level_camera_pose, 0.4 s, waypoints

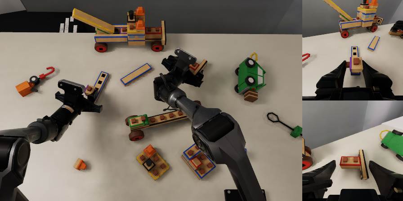R 152 820 537, 50 51 70, 80 3 -59, 94. L -212 812 422, 29 52 81, 94 -1 -33, 42. Camera 865, 1 90 43, 100 -1 0
R538705384550551570580503441094 L447703356529552581594499467042

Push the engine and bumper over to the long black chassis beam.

R538705384550552570580503441095 L447704355529552580594499466030
